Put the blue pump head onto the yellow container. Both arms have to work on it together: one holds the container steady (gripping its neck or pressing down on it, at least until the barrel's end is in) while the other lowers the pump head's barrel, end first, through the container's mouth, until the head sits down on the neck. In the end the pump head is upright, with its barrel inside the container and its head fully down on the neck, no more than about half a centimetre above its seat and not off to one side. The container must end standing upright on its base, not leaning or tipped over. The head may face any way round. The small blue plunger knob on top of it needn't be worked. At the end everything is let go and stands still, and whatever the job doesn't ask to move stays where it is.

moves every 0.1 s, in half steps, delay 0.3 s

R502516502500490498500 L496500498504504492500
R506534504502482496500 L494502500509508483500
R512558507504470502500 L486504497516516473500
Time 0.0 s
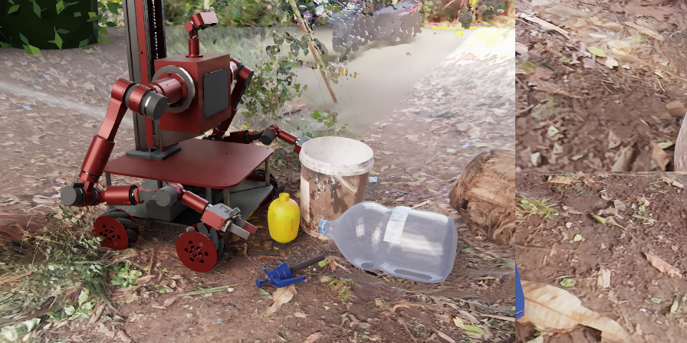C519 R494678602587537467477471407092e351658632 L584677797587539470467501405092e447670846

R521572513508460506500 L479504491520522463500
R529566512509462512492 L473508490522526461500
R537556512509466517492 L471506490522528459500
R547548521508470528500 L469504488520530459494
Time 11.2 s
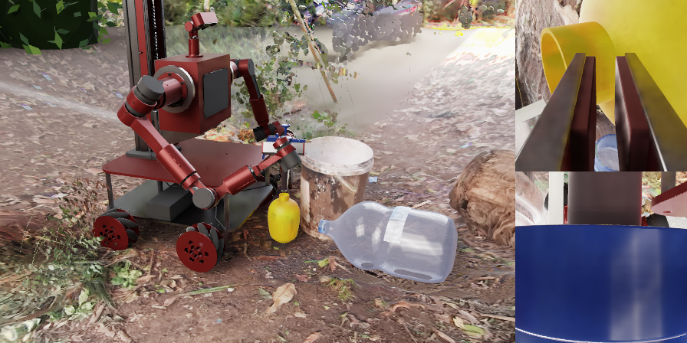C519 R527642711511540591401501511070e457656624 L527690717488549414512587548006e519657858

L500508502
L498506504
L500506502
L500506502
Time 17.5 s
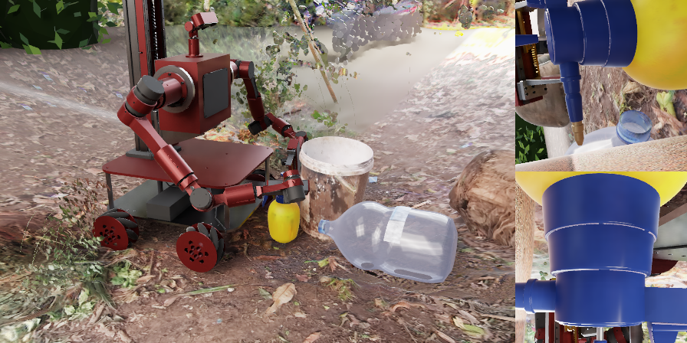C519 R527682695499560580400501498084e454656619 L534677743476533409510594531091e511651878

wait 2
R500504508506494502500
R501508516512490501500
R501510522516488501500
R500512526518484503500
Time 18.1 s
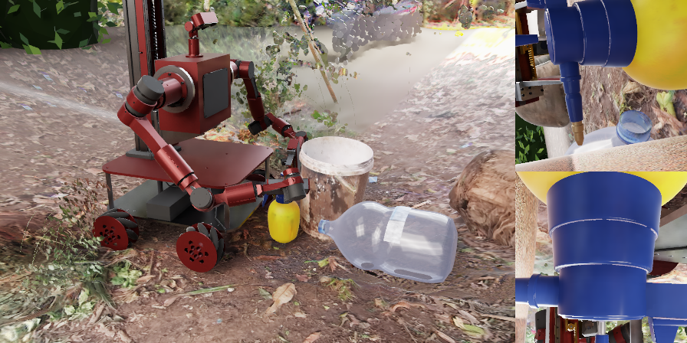C519 R527683695498560580400501497084e455656619 L534677743476533409510594531091e511651878

R500514530516484503500
R500514534514486503500
R498516536512488503500
R496516538512490501500
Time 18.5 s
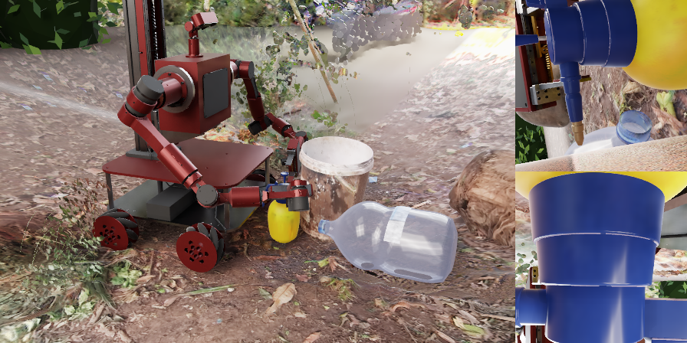C519 R527686699489551586401501487084e459655624 L534677743476533409510594531091e511651878

R496512532508494502495
R496510526502498502495
R499506514500500500460
R500500504500500500460
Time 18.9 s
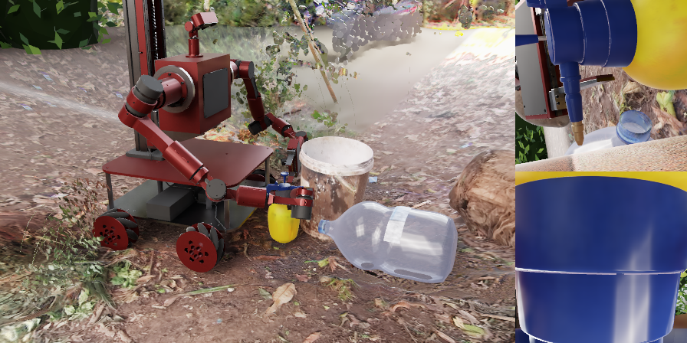C519 R527689707481542589402501478082e464652631 L534677743476533409510594531091e511651878

R500500500500500500460
R500500500500500500460
R500500500500500500460
R500500500500510500490
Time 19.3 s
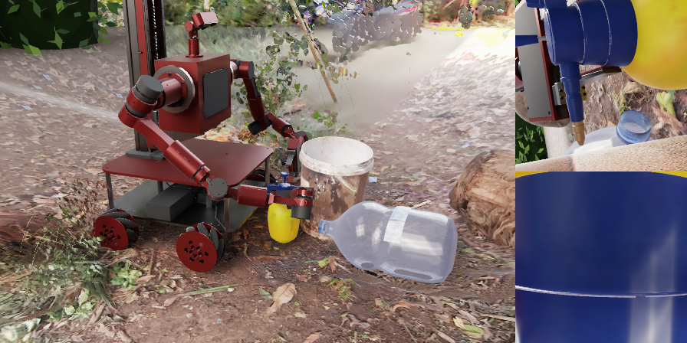C519 R527690709480542589402501478067e464652633 L534677743476533409510594531091e511651878

R500502500500520500490
R500506498502528500490
R502504500502532500490
R500504498500536500490
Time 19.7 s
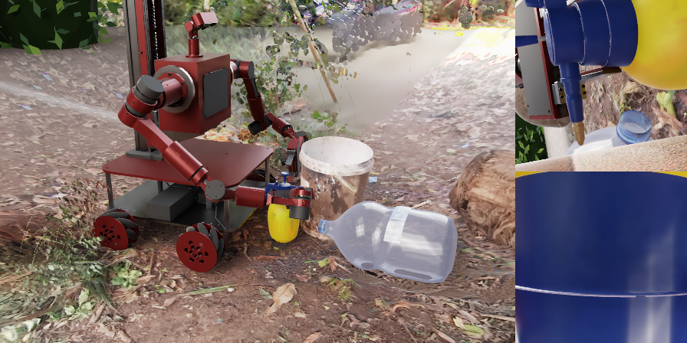C519 R527690710485541590401501483067e460655632 L534677743476533409510594531091e511651878

R500504498498538500490
R500506498498536500490
R500504500500534500490
R500504498500530500490e433524524
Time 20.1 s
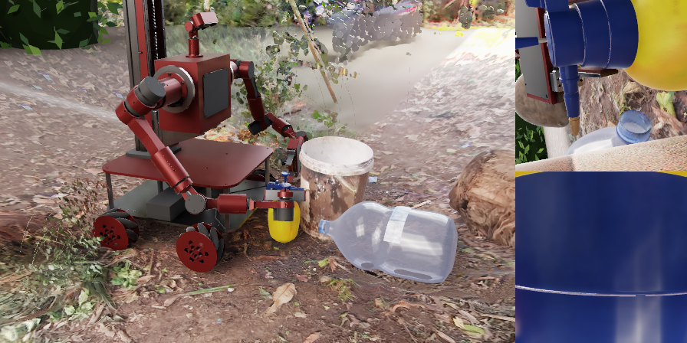C519 R527690710508541591400501509067e445664630 L534677743476533409510594531091e511651878

R500504498500524500490e443520525
R498508500500512500490
R498508500
hold
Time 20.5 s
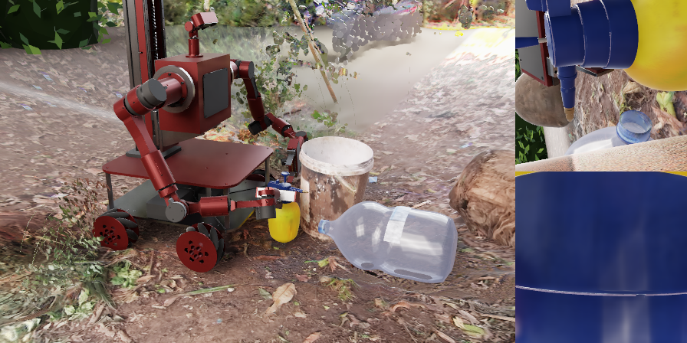C519 R528690710530541586405501532067e430670632 L534677743476533409510594531091e511651878

hold
hold
hold
R500502498500500500516
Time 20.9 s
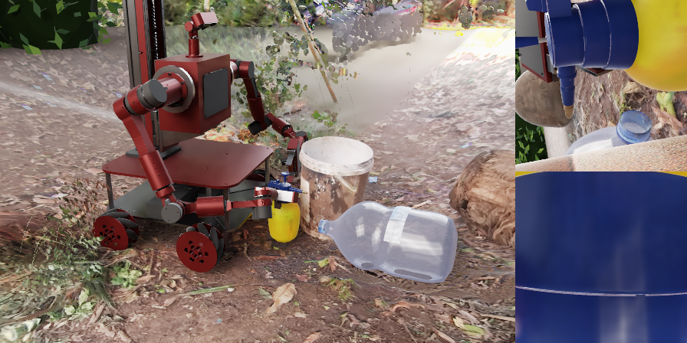C519 R528690710533540585406501535067e427671634 L534677743476533409510594531091e511651878

R500502498500500500516
R500502500498500500508
hold
hold
hold
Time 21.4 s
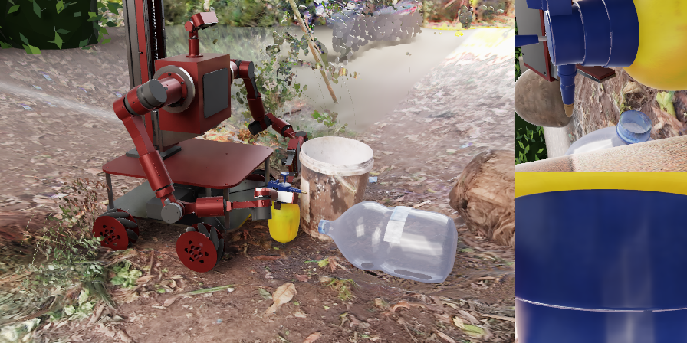C519 R527691710533541585407501536084e427671634 L534677743476533409510594531091e511651878

R495490482498500502500
R488480467496500502500
R481470449482500505500
R476462439473500510500
R485468451474500508500
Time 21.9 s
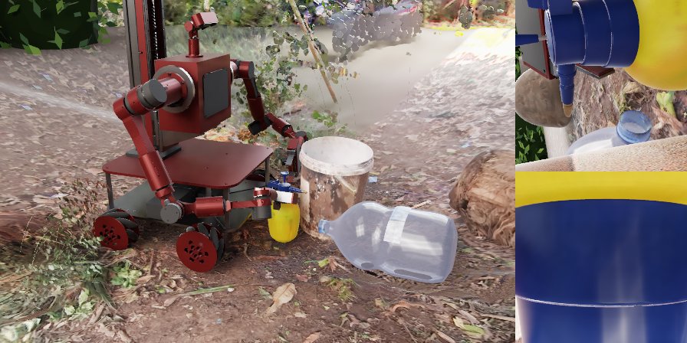C519 R526690707532542585407500536084e427670631 L534677743476533409510594531091e511651878

R490478467478500505500
R495490482488500503500
R500496496
hold
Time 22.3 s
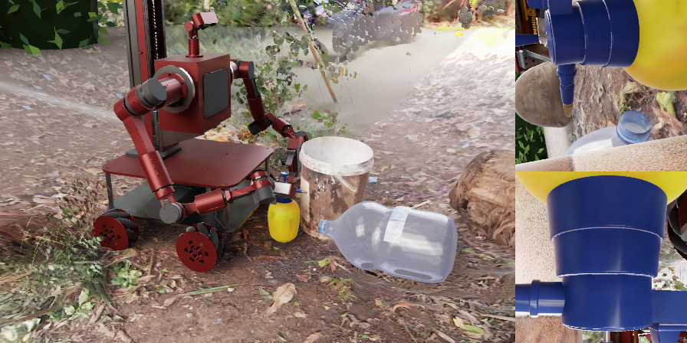C519 R522683696530558576407500536084e429668622 L534677743476533409510594531091e511651878

hold
hold
hold
hold
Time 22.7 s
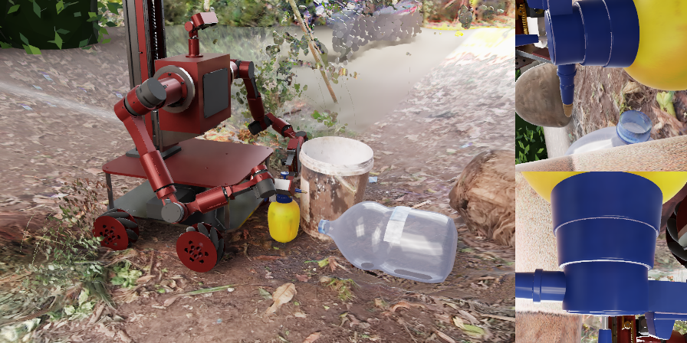C519 R522682695529560574407501536084e431667621 L534677743476533409510594531091e511651878

hold
hold
hold
hold
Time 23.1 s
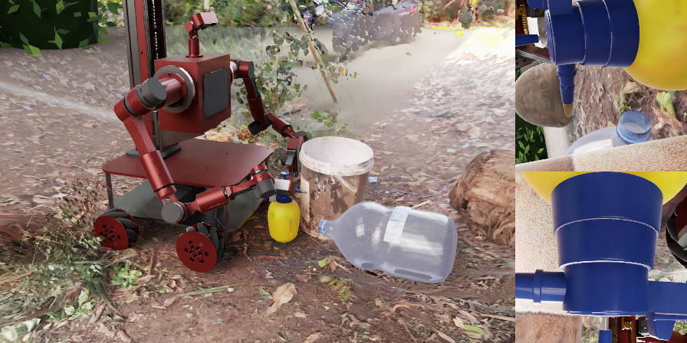C519 R522682695529560574407501536084e431667621 L534677743476533409510594531091e511651878

hold
hold
hold
hold
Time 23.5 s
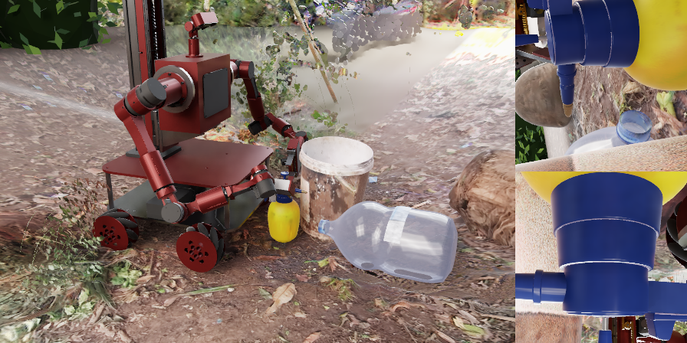C519 R522682695529560574407501536084e431667621 L534677743476533409510594531091e511651878

done
